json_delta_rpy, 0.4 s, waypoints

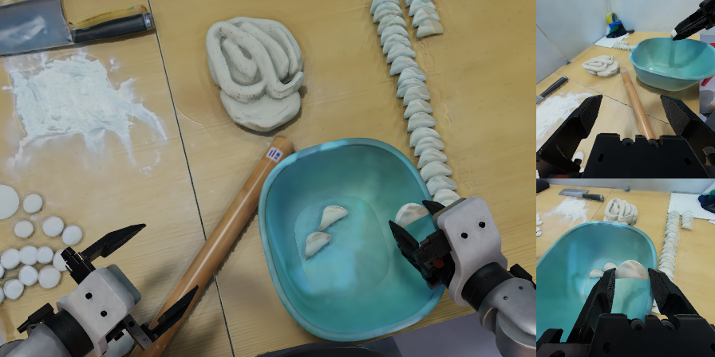R 178 -178 119, 79 24 -57, 27 -96 -3, 42. L 198 96 141, 45 -78 -44, -89 -45 -11, 82. Camera 114 5 723, 24 -6 -97, -26 -97 0

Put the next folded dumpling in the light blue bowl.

{"right": {"position": {"x": -2.0, "y": 51.9, "z": -38.8}, "rotation": {"roll": 0.7, "pitch": 8.5, "yaw": 9.7}, "grip": 0.49}, "left": {"position": {"x": 0.0, "y": -0.1, "z": 0.1}, "rotation": {"roll": -0.1, "pitch": 0.0, "yaw": 0.0}}}
